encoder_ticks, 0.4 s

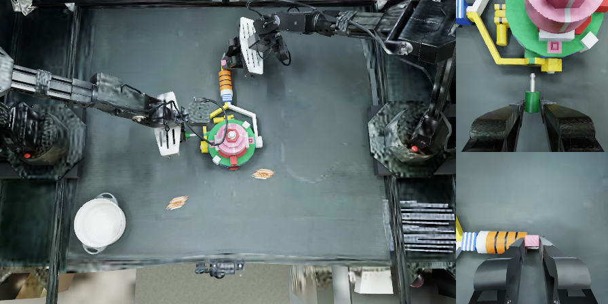R joints -34 23 14 43 31 108, 210 1 57, -6 56 -83, 99 11 1, 15. L joints 1 2 39 0 30 -5, 11 114 52, 1 -32 -95, -99 -10 3, 15. Camera -264 -1 990, 24 0 -97, -1 -100 0
1665,2308,2212,2536,2402,3275,15,2060,2076,2494,2052,2385,1988,15

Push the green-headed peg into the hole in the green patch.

1665,2322,2217,2561,2385,3244,0,2063,2092,2492,2047,2385,1989,0
